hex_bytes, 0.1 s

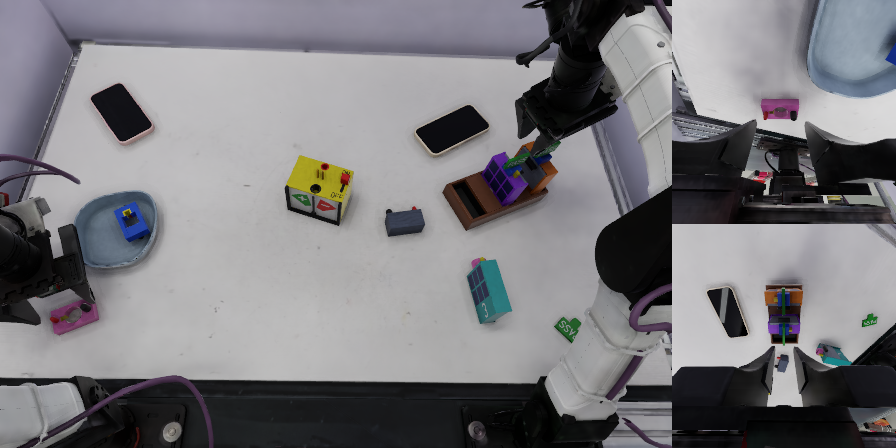R 322 521 405, 31 94 14, 39 0 -92, 32. L -398 649 176, -1 100 2, 91 0 41, 80. Camera 698, 3 90 44, 100 -3 0

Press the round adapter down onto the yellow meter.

800800800800800800A927FD7FF83D8008008002C1
